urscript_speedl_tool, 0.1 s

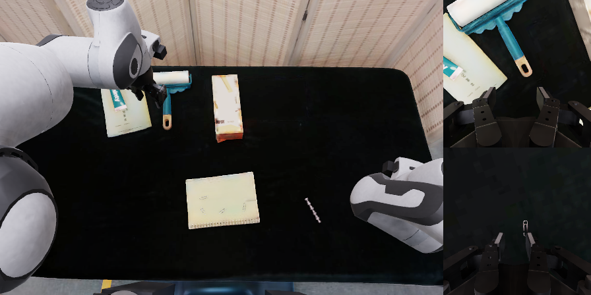R 425 819 151, 0 100 1, 95 0 -31, 30. L -214 712 445, 1 100 -3, 91 -2 -41, 55. Camera 867, -1 92 38, 100 1 0

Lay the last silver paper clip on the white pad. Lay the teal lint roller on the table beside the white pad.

speedl(in_tool([0.006, 0.022, 0.034, 0.00, 0.00, 0.00]), a=5) # right
rq_move(165) # right
speedl(in_tool([0.087, -0.016, 0.061, -0.01, 0.02, -0.40]), a=5) # left
rq_move(88) # left
